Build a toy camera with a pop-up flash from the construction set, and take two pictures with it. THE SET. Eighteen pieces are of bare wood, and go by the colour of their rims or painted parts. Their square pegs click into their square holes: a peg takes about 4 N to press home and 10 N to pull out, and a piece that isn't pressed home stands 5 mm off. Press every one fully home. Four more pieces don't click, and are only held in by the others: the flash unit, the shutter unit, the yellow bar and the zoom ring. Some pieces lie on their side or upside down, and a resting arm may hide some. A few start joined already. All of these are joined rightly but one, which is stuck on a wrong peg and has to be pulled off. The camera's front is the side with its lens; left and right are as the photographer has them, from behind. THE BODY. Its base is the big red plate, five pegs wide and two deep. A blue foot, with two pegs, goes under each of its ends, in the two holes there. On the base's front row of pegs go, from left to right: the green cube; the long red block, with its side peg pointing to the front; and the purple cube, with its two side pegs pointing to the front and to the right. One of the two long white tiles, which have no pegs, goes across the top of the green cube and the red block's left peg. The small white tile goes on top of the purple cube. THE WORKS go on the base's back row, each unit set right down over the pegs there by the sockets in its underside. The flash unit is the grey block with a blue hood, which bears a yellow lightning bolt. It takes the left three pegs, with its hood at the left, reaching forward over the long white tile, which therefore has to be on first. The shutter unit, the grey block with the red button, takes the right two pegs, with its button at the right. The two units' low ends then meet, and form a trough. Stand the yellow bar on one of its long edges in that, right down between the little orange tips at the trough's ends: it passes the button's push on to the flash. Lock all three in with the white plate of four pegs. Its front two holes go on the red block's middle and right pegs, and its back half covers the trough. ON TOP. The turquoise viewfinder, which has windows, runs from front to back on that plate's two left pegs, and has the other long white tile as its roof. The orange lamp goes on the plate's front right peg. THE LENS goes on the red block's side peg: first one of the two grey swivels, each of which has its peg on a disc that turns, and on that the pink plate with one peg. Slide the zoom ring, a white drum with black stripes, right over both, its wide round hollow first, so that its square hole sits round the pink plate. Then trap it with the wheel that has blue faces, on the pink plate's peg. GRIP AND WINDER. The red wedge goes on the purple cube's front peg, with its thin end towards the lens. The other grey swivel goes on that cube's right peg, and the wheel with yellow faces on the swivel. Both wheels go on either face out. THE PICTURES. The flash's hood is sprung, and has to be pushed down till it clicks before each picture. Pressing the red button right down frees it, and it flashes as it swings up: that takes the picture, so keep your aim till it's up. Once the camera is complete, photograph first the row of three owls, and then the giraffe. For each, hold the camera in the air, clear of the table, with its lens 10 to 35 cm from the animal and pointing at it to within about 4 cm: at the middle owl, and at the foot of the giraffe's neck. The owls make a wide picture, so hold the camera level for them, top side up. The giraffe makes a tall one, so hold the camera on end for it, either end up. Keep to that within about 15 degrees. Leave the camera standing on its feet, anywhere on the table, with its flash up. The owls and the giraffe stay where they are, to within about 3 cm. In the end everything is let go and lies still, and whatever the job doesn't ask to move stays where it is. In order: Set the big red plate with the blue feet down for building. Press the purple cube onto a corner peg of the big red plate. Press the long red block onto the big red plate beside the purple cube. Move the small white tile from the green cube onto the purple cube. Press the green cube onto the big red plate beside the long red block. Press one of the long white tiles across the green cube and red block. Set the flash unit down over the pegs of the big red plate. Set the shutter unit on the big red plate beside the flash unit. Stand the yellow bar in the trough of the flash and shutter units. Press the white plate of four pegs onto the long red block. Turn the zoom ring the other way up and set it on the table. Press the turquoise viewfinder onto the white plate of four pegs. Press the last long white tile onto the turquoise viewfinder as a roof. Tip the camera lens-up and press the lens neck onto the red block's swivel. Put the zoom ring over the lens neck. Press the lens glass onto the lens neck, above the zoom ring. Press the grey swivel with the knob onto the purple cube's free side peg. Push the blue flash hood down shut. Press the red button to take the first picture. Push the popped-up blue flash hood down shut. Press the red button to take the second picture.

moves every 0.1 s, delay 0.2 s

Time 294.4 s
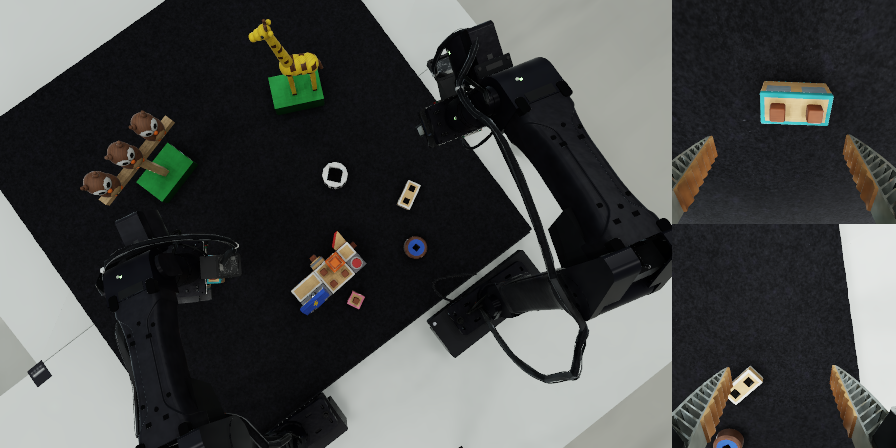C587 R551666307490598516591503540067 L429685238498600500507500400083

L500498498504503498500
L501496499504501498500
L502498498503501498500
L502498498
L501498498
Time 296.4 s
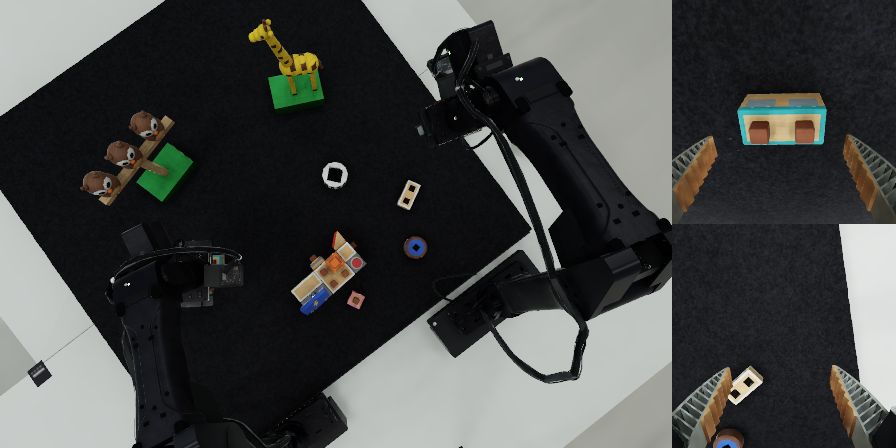C587 R551666307490598516591503540067 L429691235500600502501502400083

hold
L499506500
L499512499
L499518500
L498519502
L497518504
L497515504
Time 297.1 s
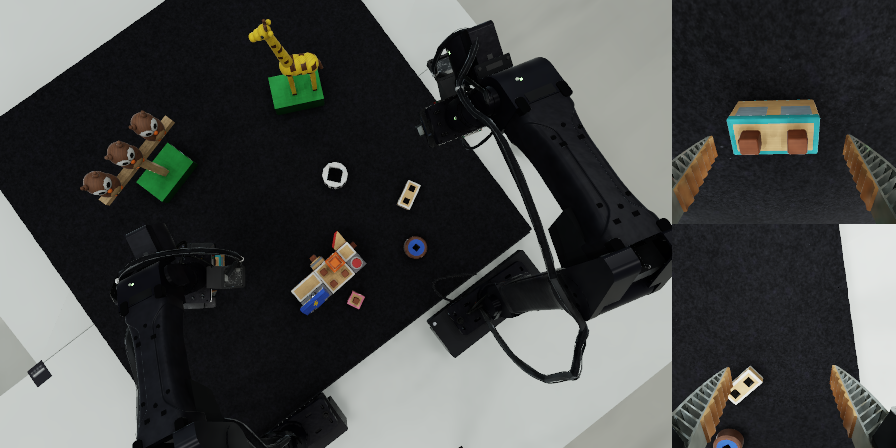C587 R551666307490598516591503540067 L430694234501600501501501400083

L497516503
L497517503
L498519502
L499521501
L499523500
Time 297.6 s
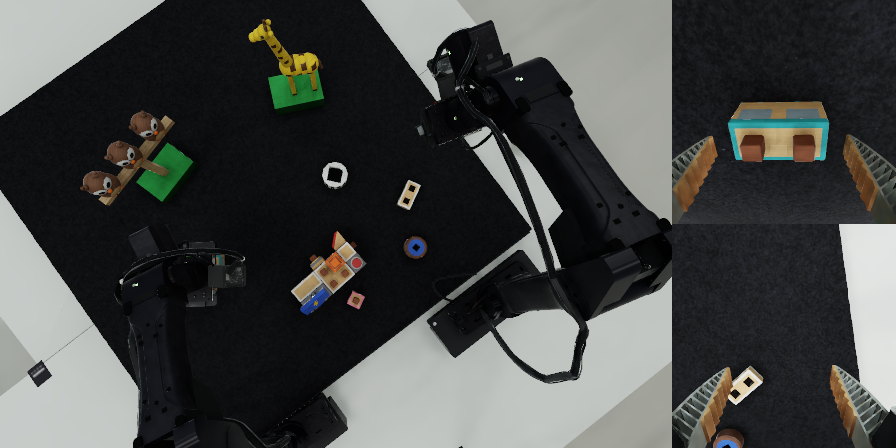C587 R551666307490598516591503540067 L429696235500600504501504400083

L499521500
L499519500
L499516500
L499516499
L499516499
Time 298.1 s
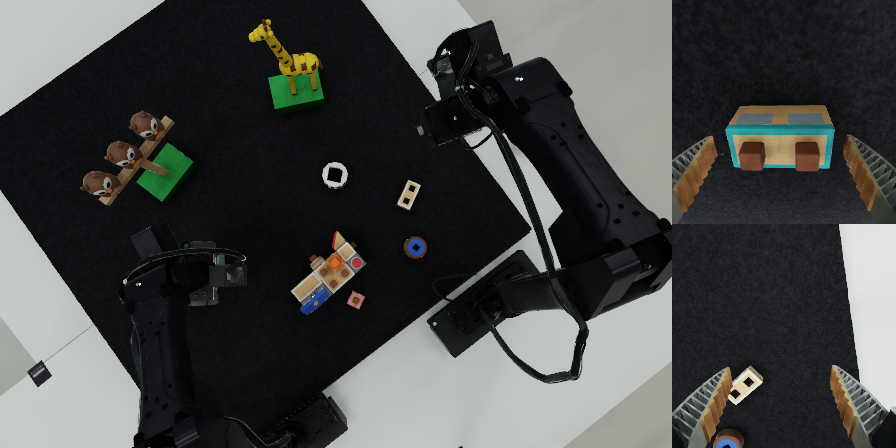C587 R551666307490598516591503540067 L429697235499600504501504400083

L500514499
L500508499
L499502500
hold
hold
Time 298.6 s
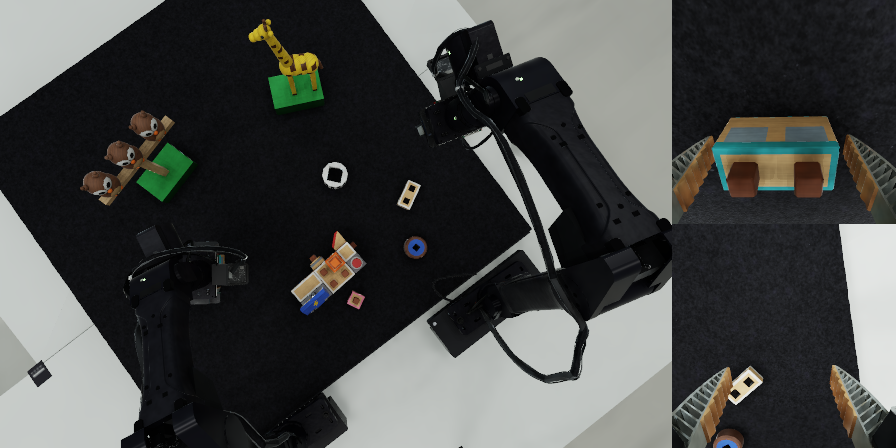C587 R551666307490598516591503540067 L429702235500600502501502400083

hold
R493501491499508499500 L500499500500500501460
R487502483498516498500 L500499500499500501460
R483510475499523498485 L500499500499500500477
R483518468499526497485 L500499500499500500479
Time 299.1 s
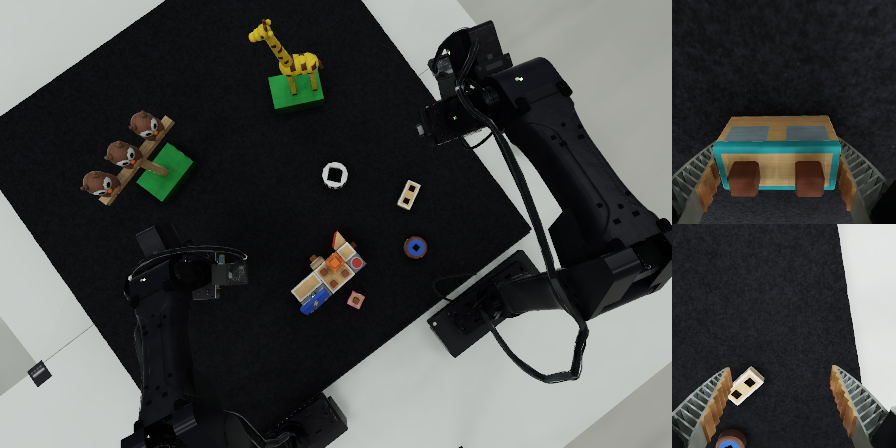C587 R550666306490598516593503537067 L429702235500600503501503400064

R489526465500529497492 L500489499499500500479
R492527469502531498500 L500479499499499500479
R495525475505529499500 L509469505500497501490
R496521481506526499500 L518462510501494501490
R497519484507524500500 L527457513502491501490
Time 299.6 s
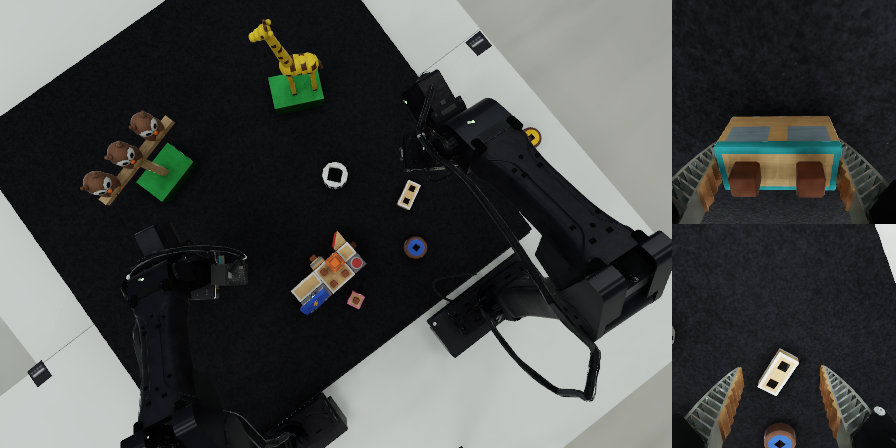C587 R543675292499599514600500509052 L429700235501600501501501400063

R499512490506517500500 L524462511502492501490
R501514488506516500500 L526461510503490501490
R502516486506517500500 L529462508502488501490
R502522481506518499500 L534459509503486501490
R502516486505514499500 L528464508503489501490
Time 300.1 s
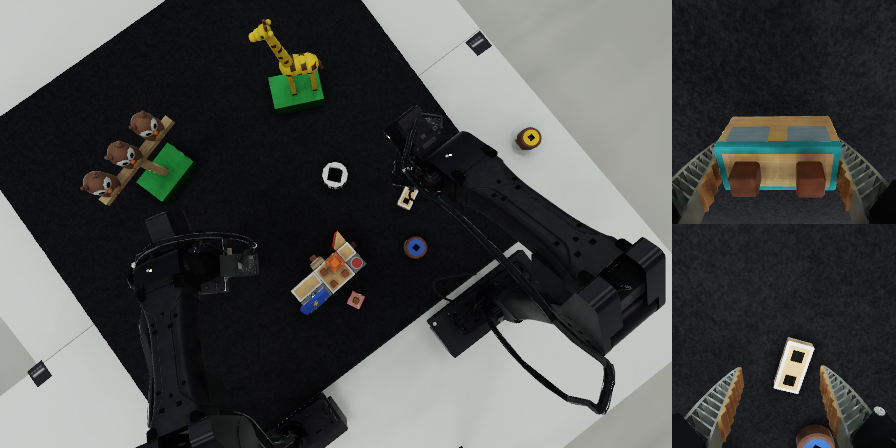C587 R541682285503598518599500486052 L437691239501600501508501400063

R503516489506514499500 L529463507504488501490
R505518490507514500500 L531464505503487501490
R507523485507515499500 L536462506504485501490
R506518488506511499500 L530466505504488501490
R504514495506509500500 L531465503504487501490
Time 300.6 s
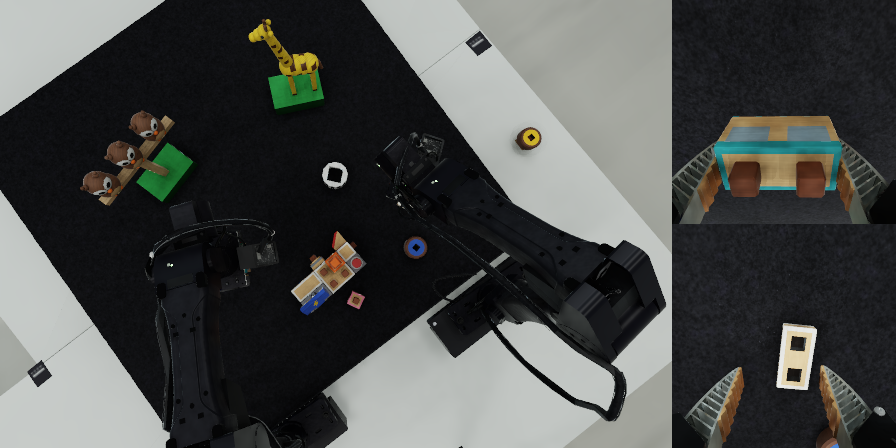C587 R541690279506598520595500469052 L448683242500600501520501402063

R504513499506507500500 L531465501504486500490
R506517497505506500500 L536462500505485500490
R507515496503504499500 L530466500505488500490
R506510497502502498500 L532466498505487500490
R504506499502501498500 L533466497505485500490
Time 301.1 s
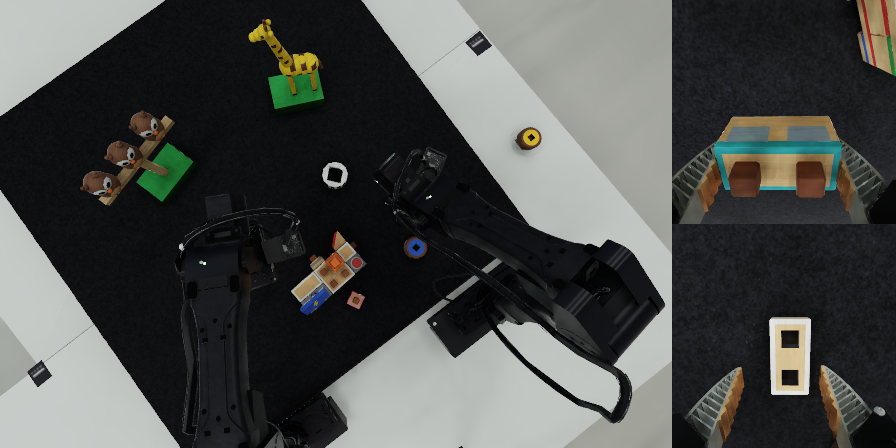C587 R542696276507597524591503460052 L462676243500600501531501405063

R505505498501500497500 L538465495504484500490
R506505497501500496500 L530468496505487500490
R507506496501500496500 L530468493505486500490
R507506496500500496500 L531468489504485500490
R506504497 L536466487504484499490
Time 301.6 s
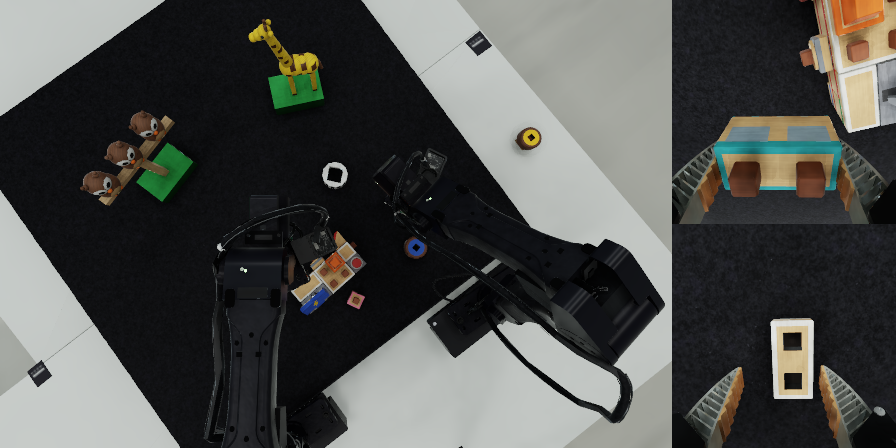C587 R542697276506597525591505458052 L475669242500600502543502410063

R503502499 L530470491505487499490
R502501499 L528472486504486499490
R501501499 L529474482503484499490
R501501498 L525477483503486500490
L522484481502489500490
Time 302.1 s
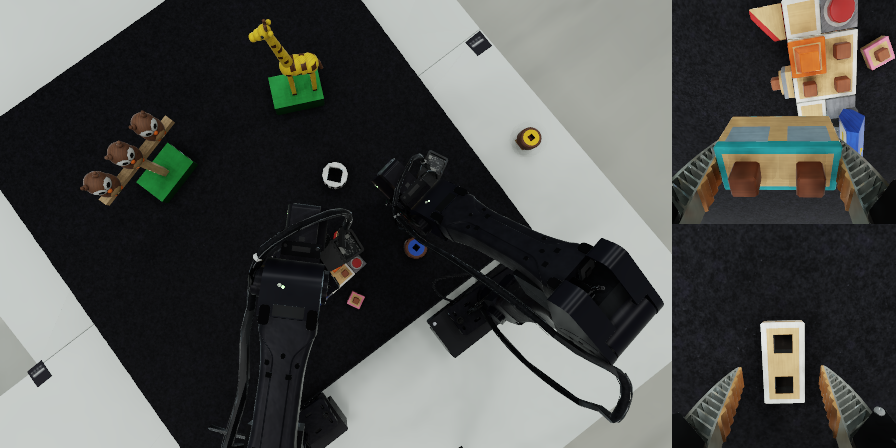C587 R543698276509596526591503458052 L487663238499600502555502416063

L514493479500490501490
L507496483500492501490
L503494489501494501490
L502490496503496500490
L501489497504497500490
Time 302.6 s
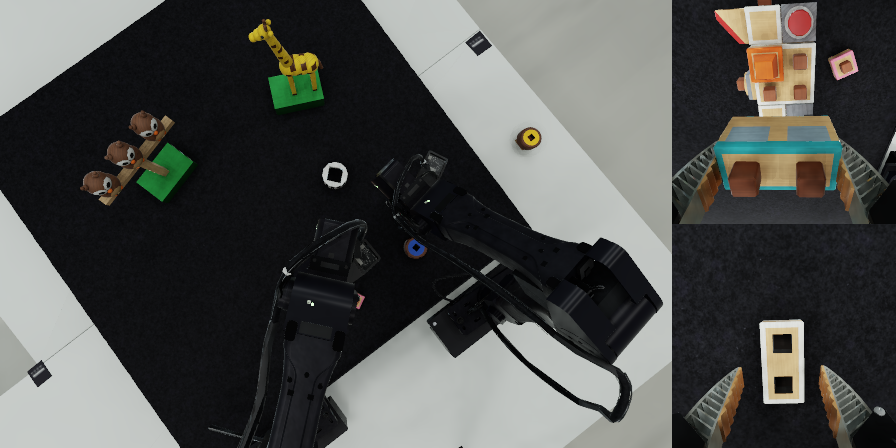C587 R543698276509596526591503458052 L493663231499600498563500422063

L503497499504498500490
L504503500504499500490
L505507503504499500490
L505506506504499499490
L505505507505499499490
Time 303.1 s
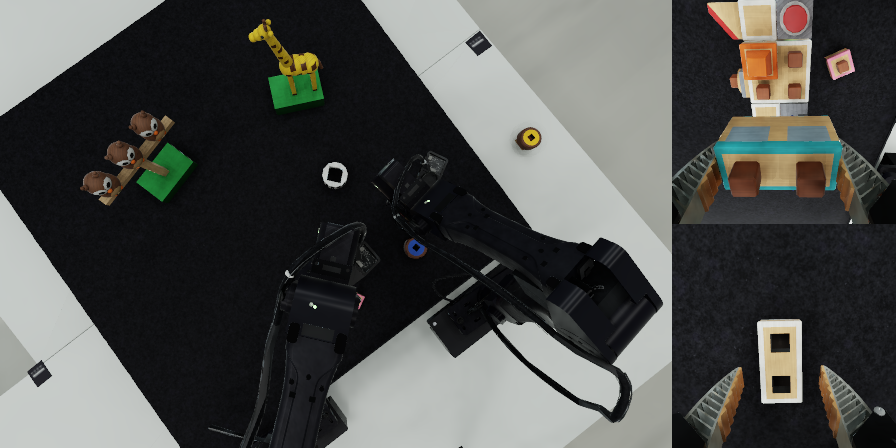C587 R543698275509596525591502458052 L494664230498600497565499424063

L504505506504500499490
L503506505504500500490
L503505505504500500490
L503505505504500500490
L503504505504500500490
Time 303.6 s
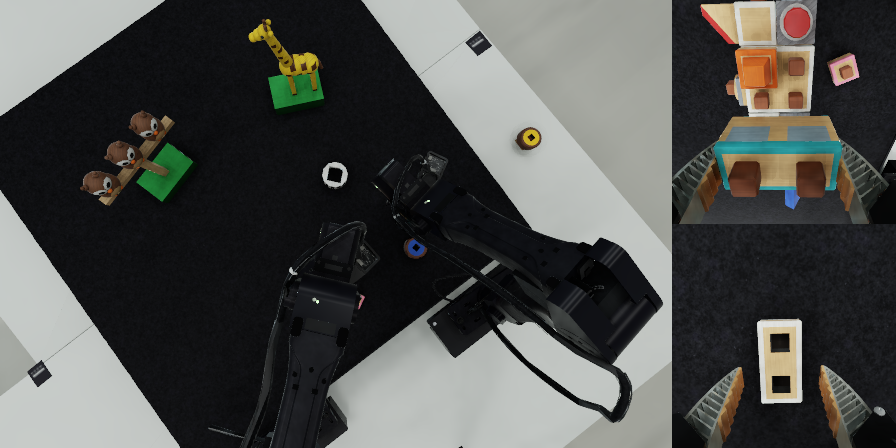C587 R543698275509596525591502458052 L494668230498600498565499424063

L503501505504500499490
L503499504504500500490
L503497504504500500490
L503496504503500500490
L503496503503500500490
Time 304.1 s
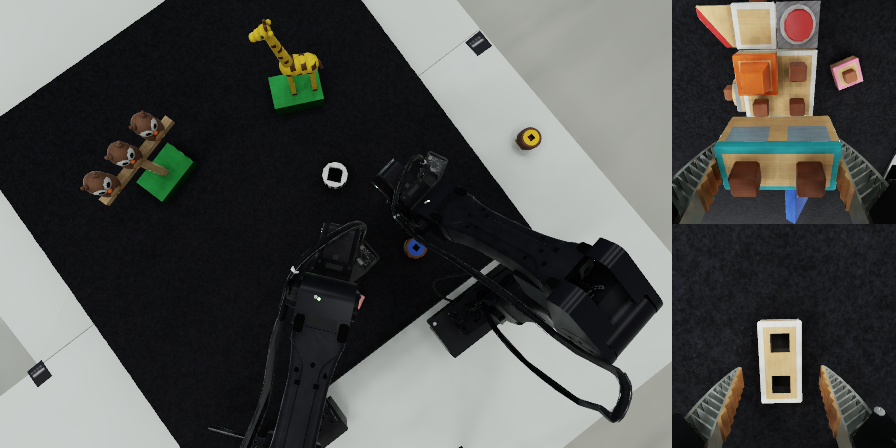C587 R543698275509596525591502458052 L494671231498600498565500424063

L502496503503500499490
L502496503503500499490
L501496502
L501497501
hold
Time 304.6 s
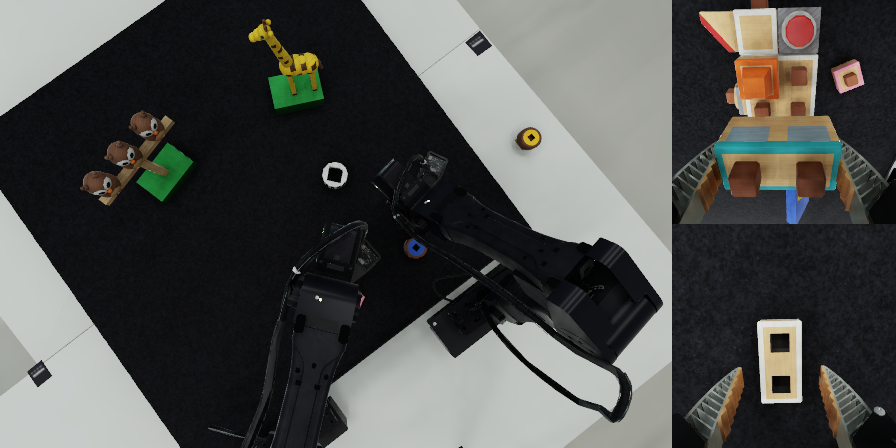C587 R543698275509596525591502458052 L495670231499600500565501424063

hold
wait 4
R500506501 L500506501
R500511502 L501511502500500501490
R500514503 L502514502
R499513504 L501513502
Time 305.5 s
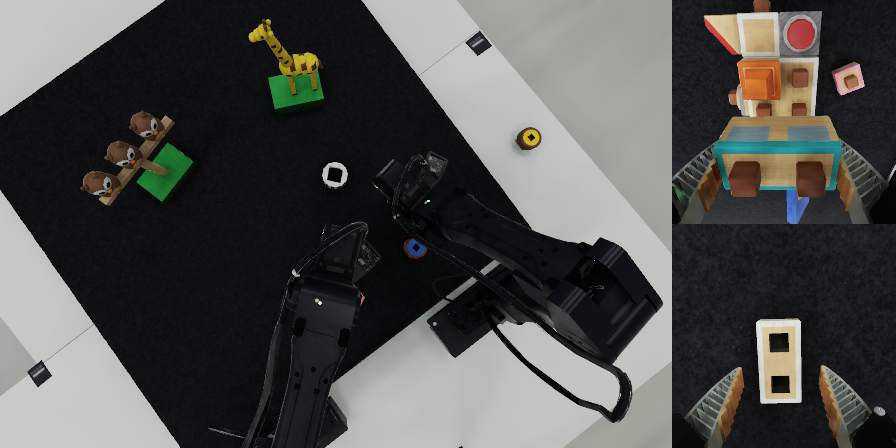C587 R543698275510596525591502458052 L495670231499600501565502424063

R498510506 L499512502
R497509507 L498512502
R498507506 L498509502
R499506504 L497508502
R499503504 L496508501
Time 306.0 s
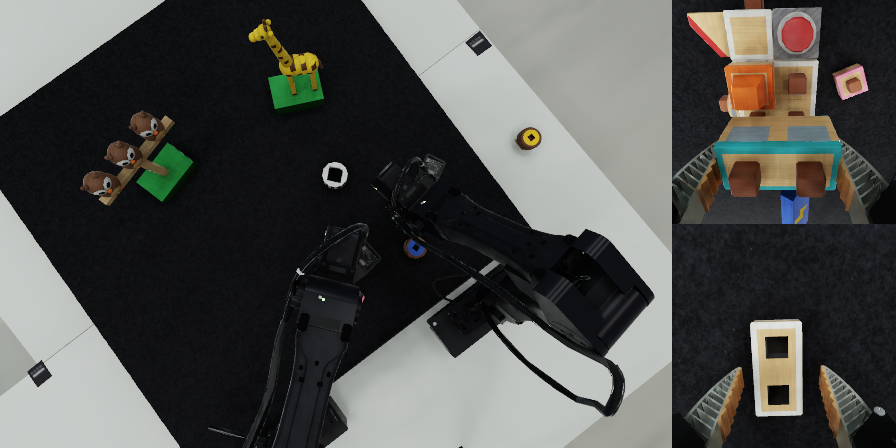C587 R543702275510596525591501458052 L495675231498600501565501424063

R499502504 L496506501
R499502504 L497503502
R499502504 L498499503
R500502503 L498499503
R500501503 L498499502
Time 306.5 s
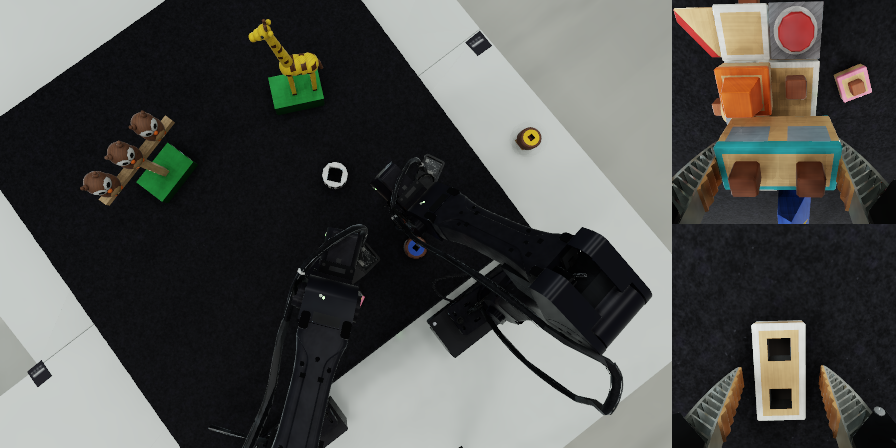C587 R543703275509596525591502458052 L495678230498600500565501424063

L498499502
L498499501
L498499501
L498499501
L498499501
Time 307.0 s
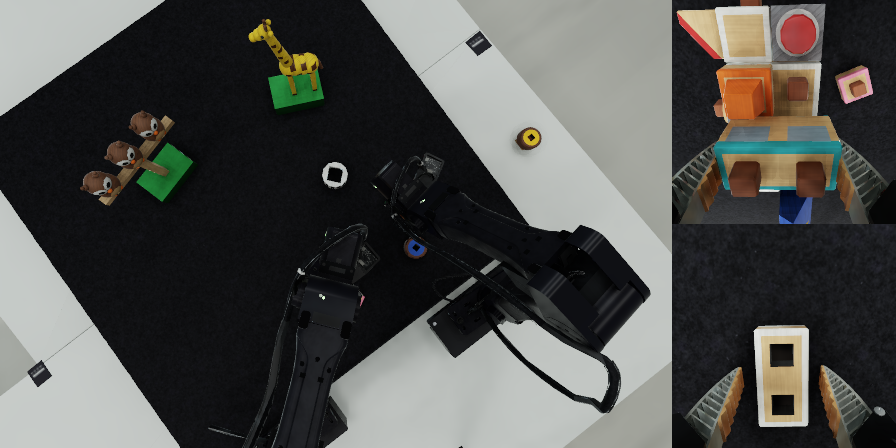C587 R543704276509596525591502459052 L495678231498600501565502424063

hold
hold
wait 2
R499499500500500500460 L499499501
R499499500500500500460 L498499501
R500499500500500500478 L498499501
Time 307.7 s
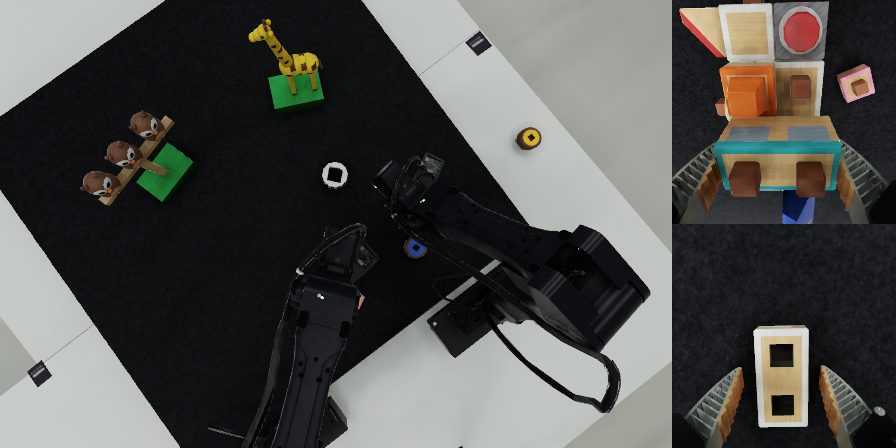C587 R543704276509596525591502459032 L495678231498600501565502424063

R500499500500500500480
R500499500500500500480
R499499500500500500480
R500495500
R500492500
R499489500
R499487501
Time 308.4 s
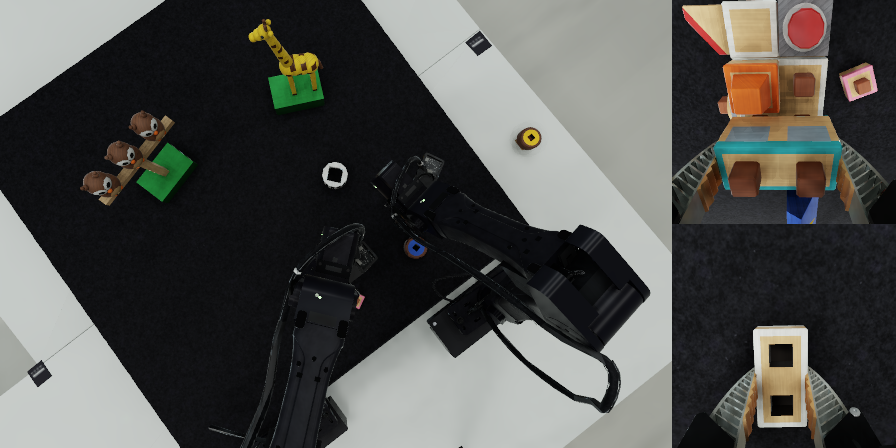C587 R543704276510596525591502459031 L494678231498600501565502424063

R498485501
R498483502
R498485502
R498488502
R498491501
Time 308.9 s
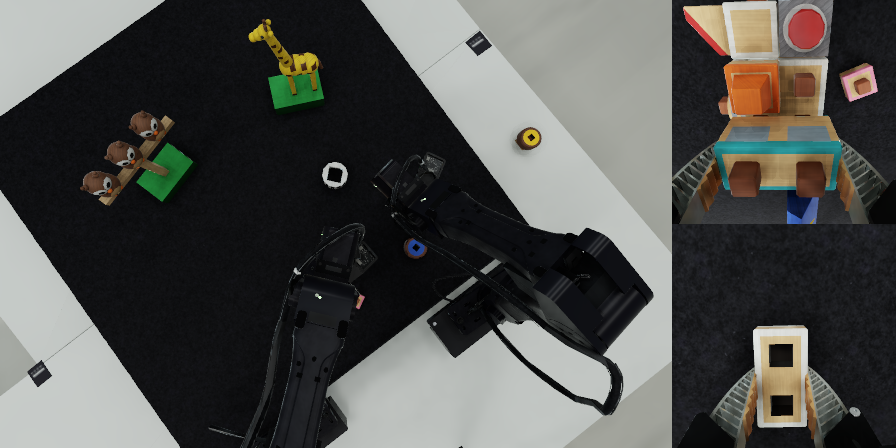C587 R544701275511597524591500459031 L494678231498600501565502424063

R498492501
R497492502
R497493503
R498495502
hold
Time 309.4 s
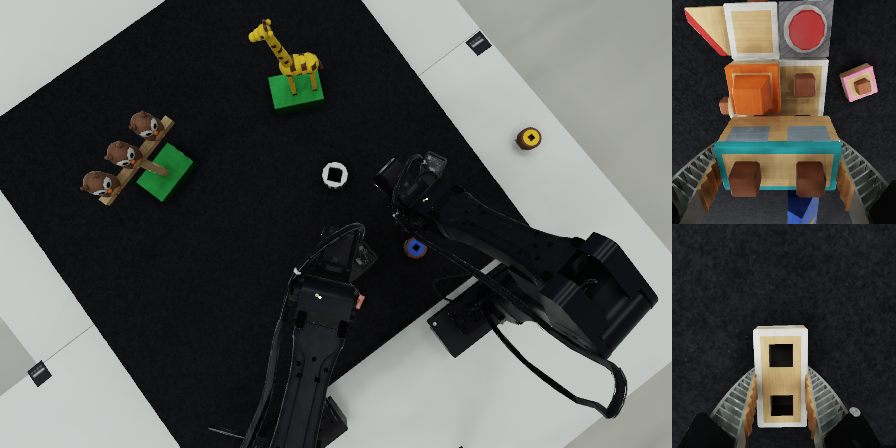C587 R544699276510596525591501459031 L494677231498600501565502424063

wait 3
L500502500
L501504499499500500490
L500505499
L500507499498500500490
L500507499
L500507499
L500510499499500501490
L499512499501500501490
L499512499
L500510499
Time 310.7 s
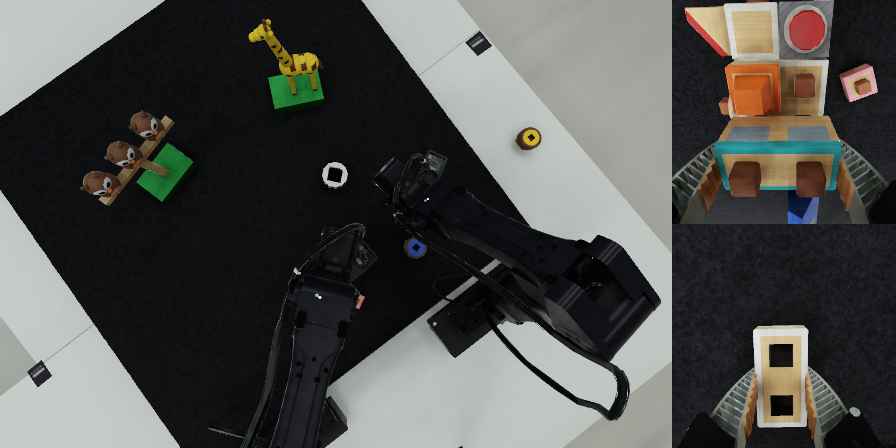C587 R543699276509596525591502459031 L494678231498600502565502424063

L501506500
L501506500
L501506499
L501506500
L501505500
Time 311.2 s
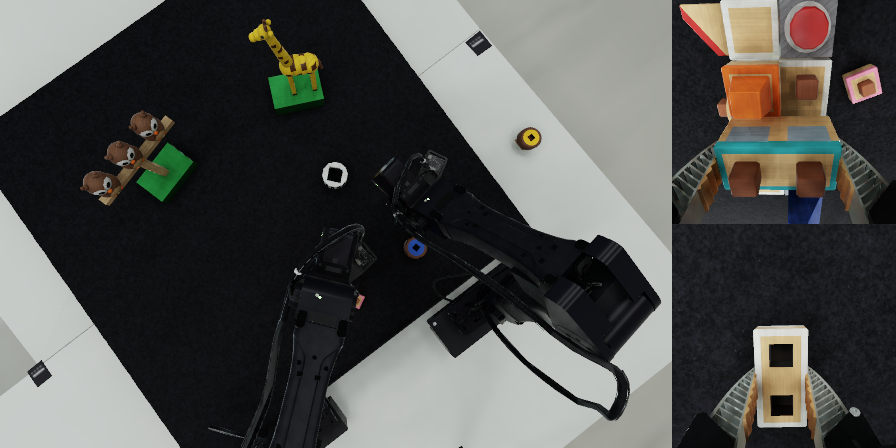C587 R543699276509596525591502459031 L494679231498600502565503424063

L500503500
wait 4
L499509496497500501490
L499516493494500502490
L499515493494500502490
L497520490492500502490
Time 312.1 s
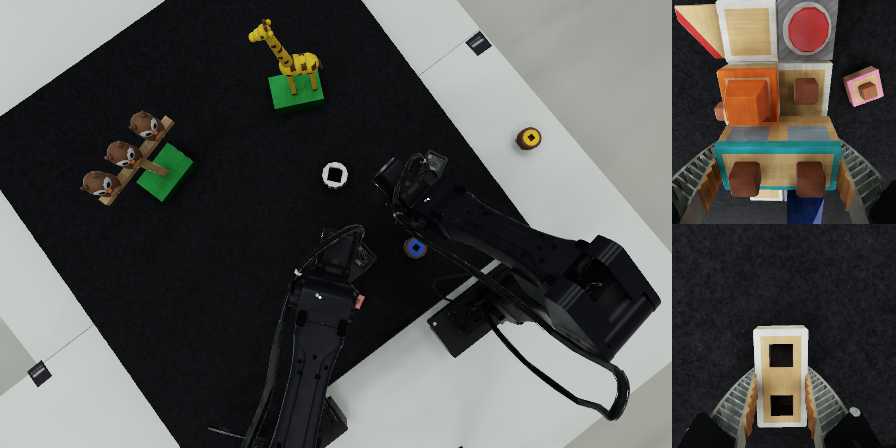C587 R543699276509596525591502459031 L494680231498600502565503424063

L497524487490500502490
L497525487490500502490
L497524487490500502490
L498523487490500502490
L499513492494500502490
L499504497497500501490
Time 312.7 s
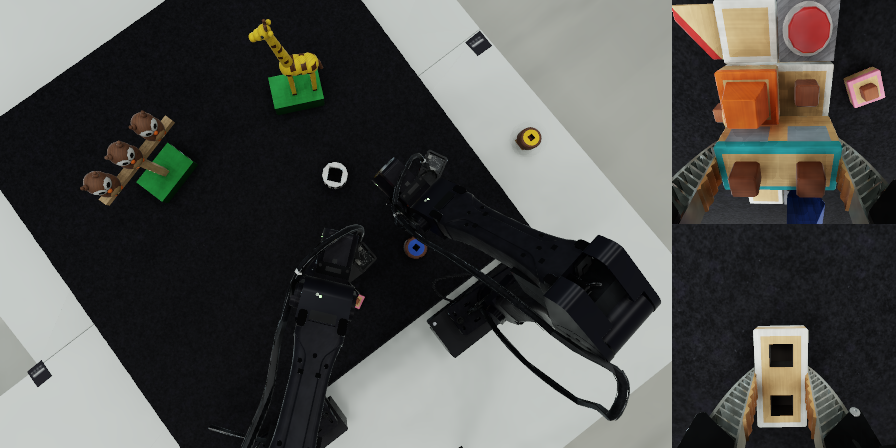C587 R543699276509596525591502459031 L494681231498600502565503424063

L499505496497500501490
L499505496497500501490
L499505496497500501490
L499506496497500501490
L499506496497500501490
L499506496497500501490
L499506496497500501490
L499506497497500501490
L499506497497500501490
L499505497497500501490
L499505497
L499504497
L499504497
L499504497
L499504497
L499504497
L499504497
L499504497
L499504497
L499503497
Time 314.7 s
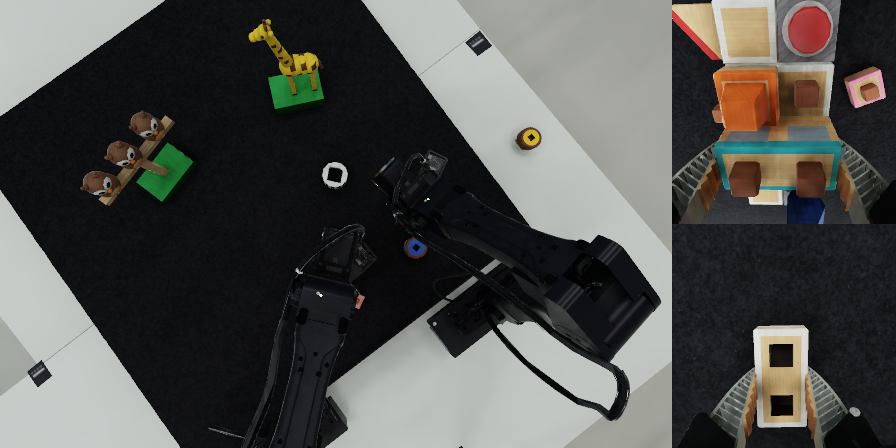C587 R543699276509596525591502459031 L494682231498600501565503424063

L499502497
L499502497
L499503497
L499503497
L499502497
L499502497
L499503497
L500502497
L500502497
L500500498499500500490
L500498499500500500490
hold
L500499499
L500499499500500500521
L500499499500500500521
L500499500500500500517
L502494503
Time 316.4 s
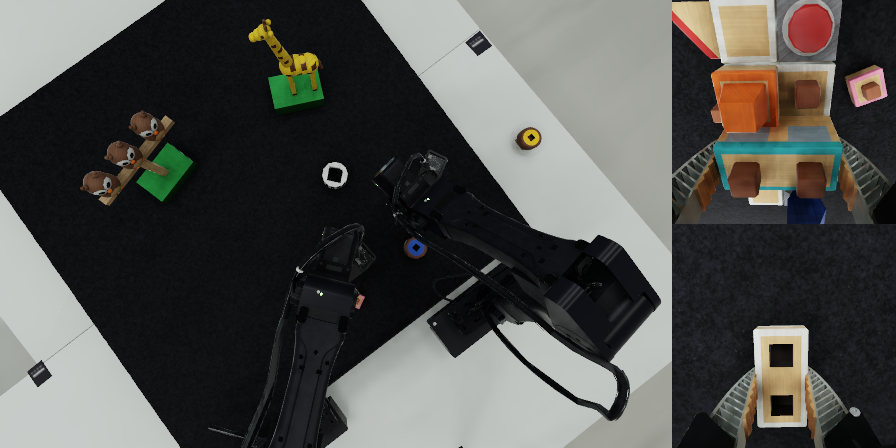C587 R543699276509596525591502459031 L494683230497600500565502424074

L503491504504500498500
L503492504504500498500
L503492504504500498500
L502492504504500499500
L502482504503500499500
L502473504
L502466503
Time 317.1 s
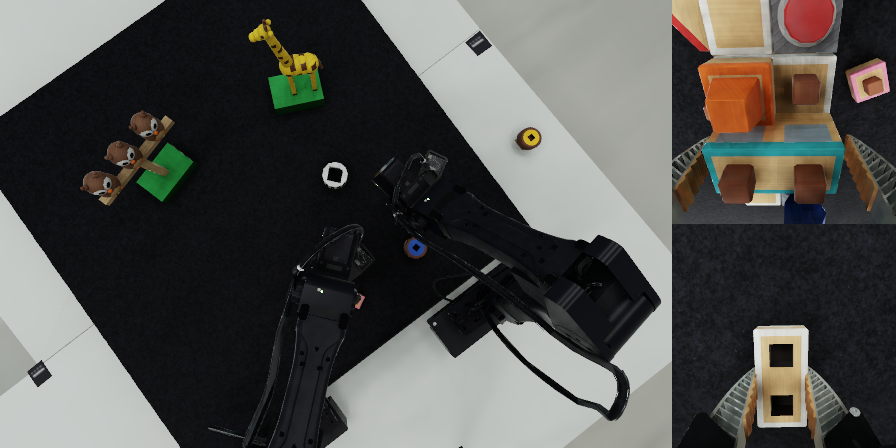C587 R543699276509596525591502459031 L493683230496600499565502424083

L501464499
L501473504503494496500
L500481511506488492500
L500490519508483488500
L500493527511481485500
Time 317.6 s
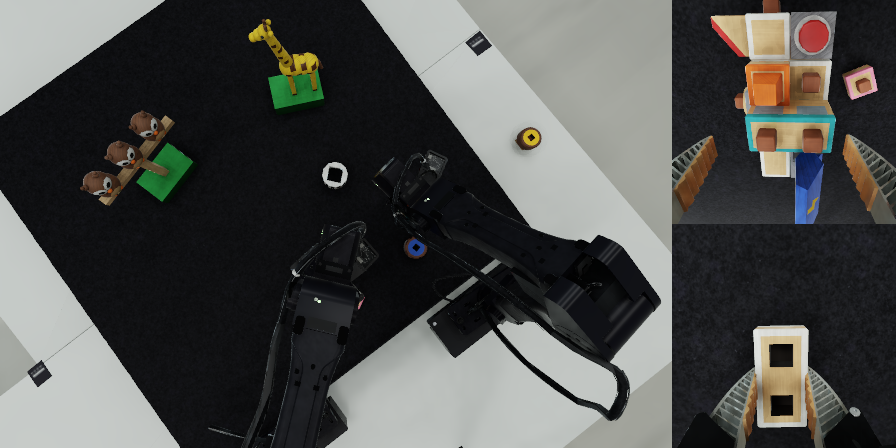C587 R543699276509596525591502459031 L494672233498600504566505425083

L499495532513480483500
L500496534514480483500
L499497533514481482500
L499497534515481481500
R486494497497499507490 L498495534515482481500
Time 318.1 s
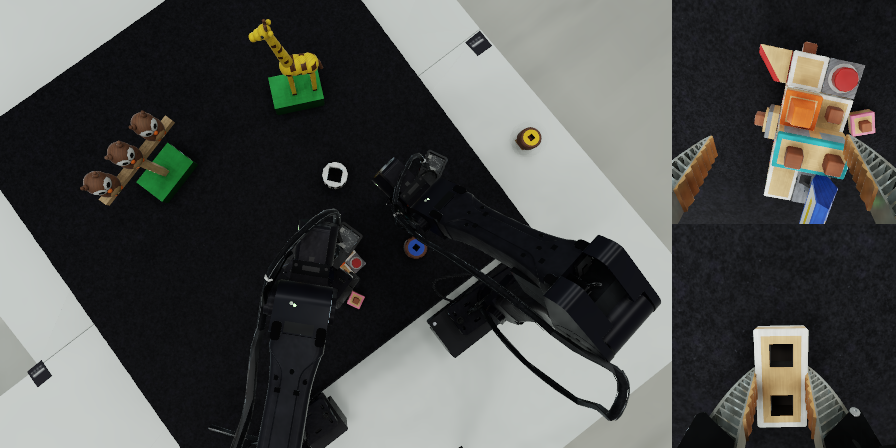C587 R543699276509596525591502459031 L492671240510598517582501442083

R472487494494498513490 L497493535516483481500
R470486495494498514490 L499491530514487485500
R462483494492497517490 L497490529514487485500
R457483490490496519490 L496489530515487484500
R463486490491496516490 L495490525513489486500
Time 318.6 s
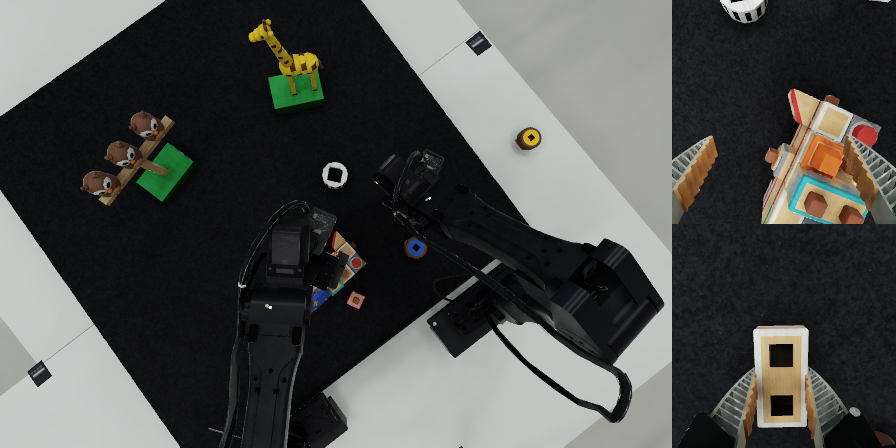C587 R538697275500598522591509459031 L490672248522592533592492461083

R460484488490495518490 L493488526514489485500
R457483486489494519490 L492486527515489483500
R463484489491495517490 L493486523513491486500
R459481488490494518490 L491484523515491485500
R456480486489494520490 L491481524517491484500
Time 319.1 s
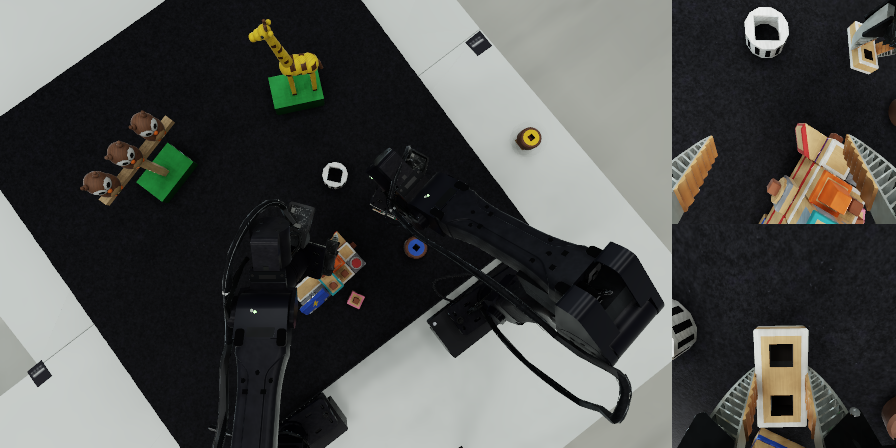C587 R526692272480597510589522461031 L487671254530583547595481474083

R462481489491495517490 L492483520515493486500
R460480486490493518490 L489479521516492485500
R458478485489492520490 L488476521518492483500
R463481488491493517490 L490479516516494486500
R460478486490492519490 L487475515517494485500
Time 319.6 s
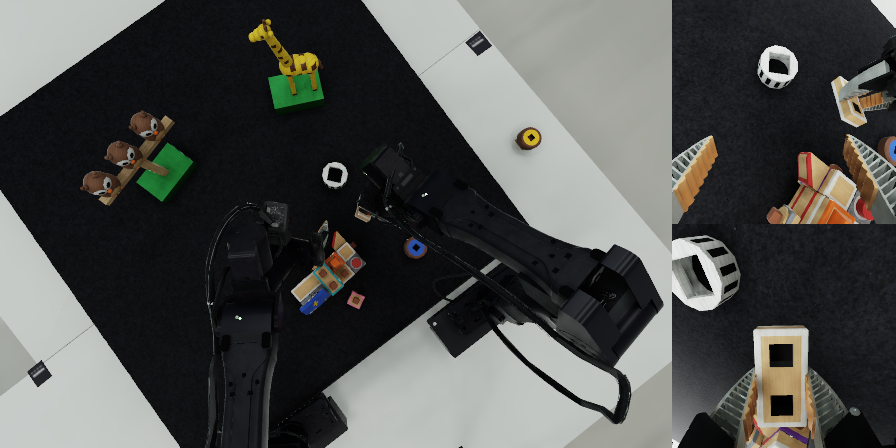C587 R516687268462593499586534462031 L483670258535571561593469482083

R459476484489491520490 L486471514519494483500
R465480487490492517490 L488474512517496486500
R463475485490491518490 L486472508519496485500
R462472483488490520490 L486468506521497484500
R467476485490491517490 L488472504518498487500
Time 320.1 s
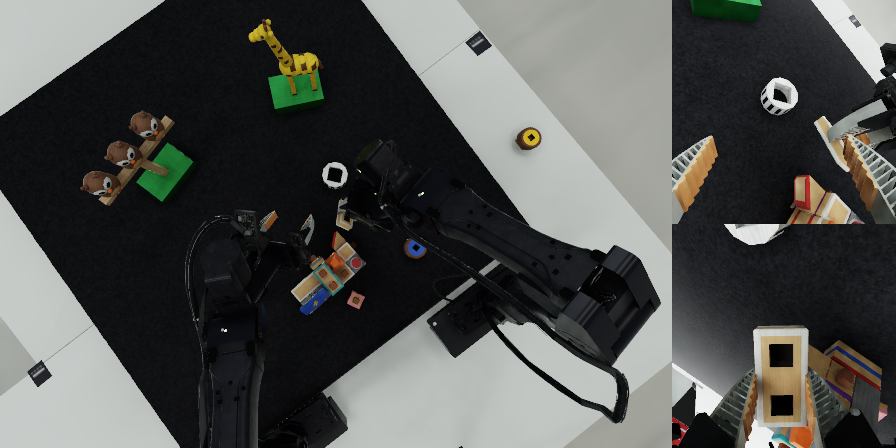C587 R506680263446583486581547464031 L477667260540556573588454487083

R466472483490490518490 L486467500520498486500
R466468481489489520490 L486462495523499485500
R470473484491490517490 L489468493519500488500
R471469483490489518490 L489464486521502488500
R470466481488488520490 L490460479524504487500
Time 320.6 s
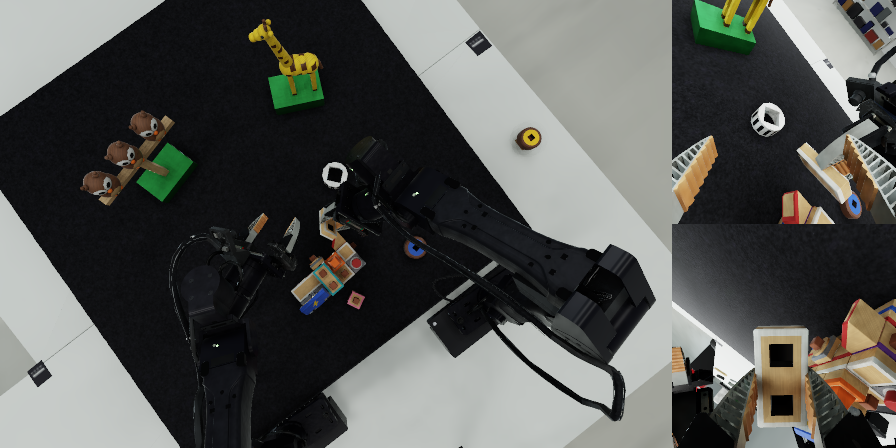C587 R497672258434570472574557465031 L472663258543537583579441486083

R474471484490489517490 L492467480521504490500
R476470483491489517490 L496467475521505492500
R478470482491488517490 L501465470522507494500
R478468481491488517490 L500468461521507494500
R479467480491487517490 L503471462520507496500
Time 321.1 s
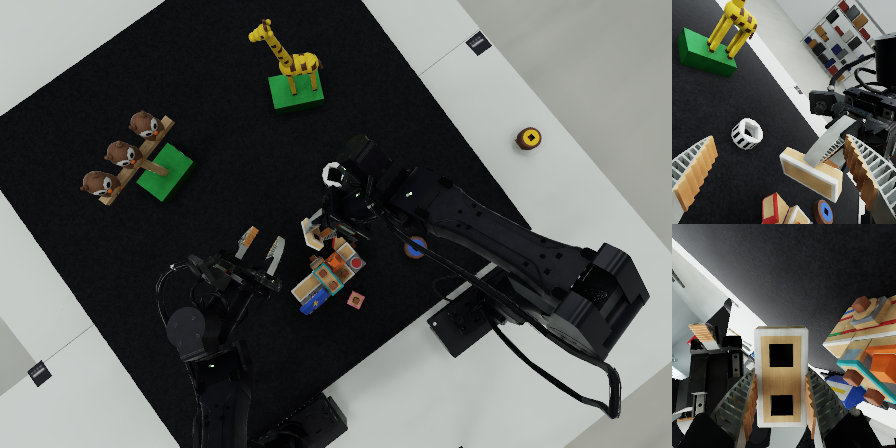C587 R490665253427554459568564465031 L468657250547515587569432475083

R481469480491488516490 L507473467518508498500
R483471482492488515490 L510477471516508500500
R485475484493489513490 L508479475514506501500
R487480488495491511490 L506483482511504502500
R488483489496493510490 L506487487510503503500
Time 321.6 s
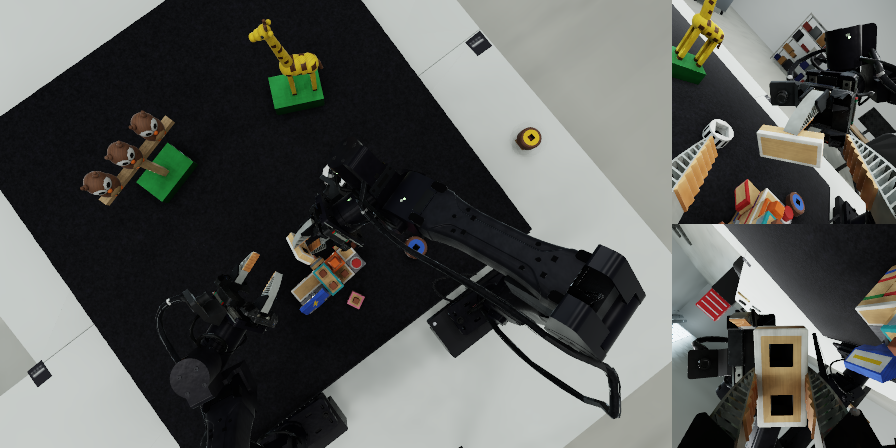C587 R485656246425540447562570465031 L469653238552498585560430462083

R489485489497493509490 L506490490508503503500
R489487489497494508490 L506495491507502503500
R490489488497494507490 L506497492506502502500
R491491489497494506490 L506499493505502502500
R492492488497494506490 L506500494505502502500
